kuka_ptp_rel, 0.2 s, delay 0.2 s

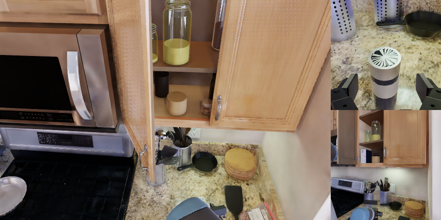R joints -228 -61 136 -202 -36 -46, 568 -131 126, 84 28 -46, 31 -95 -1, 66. Camera -120 -1 1214, 79 6 -60, 7 -100 0

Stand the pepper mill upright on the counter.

PTP_REL {A1 -0.72, A2 -2.58, A3 0.53, A4 2.92, A5 0.42, A6 -1.05}
